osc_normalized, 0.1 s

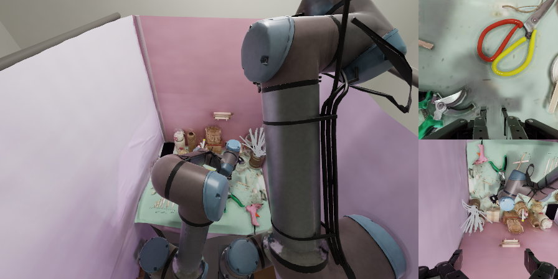R 370 -237 720, 46 -2 -89, 3 100 -1, 88. L 456 -159 51, 0 0 -100, 100 -6 0, 22. Camera -127 -34 987, 70 0 -71, 2 -100 1

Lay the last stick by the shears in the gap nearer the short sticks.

[0.000, 0.000, 0.000, 0.000, 0.000, 0.000, -1.00, -0.037, -0.125, -0.015, 0.003, -0.001, -0.109, 0.49]
